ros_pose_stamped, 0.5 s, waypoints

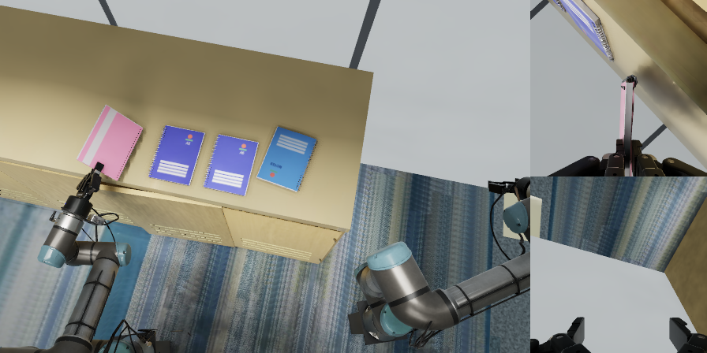R 370 -861 405, 48 0 -88, 3 100 2, 88. L 573 433 482, 90 -44 0, 31 63 -71, 10. Camera 6 -21 1753, 34 -5 -94, -14 -99 0
right_pose: {position: {x: 0.3696, y: -0.8609, z: 0.4051}, orientation: {x: 0.019, y: 0.969, z: 0.005, w: 0.248}}
right_gripper: {position: 0.0875}
left_pose: {position: {x: 0.5731, y: 0.4327, z: 0.4819}, orientation: {x: -0.117, y: 0.698, z: -0.414, w: 0.572}}
left_gripper: {position: 0.0103}

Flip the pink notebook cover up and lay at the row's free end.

right_gripper: {position: 0.0876}
left_pose: {position: {x: 0.5845, y: 0.4278, z: 0.4963}, orientation: {x: 0.155, y: 0.690, z: -0.170, w: 0.687}}
left_gripper: {position: 0.0001}
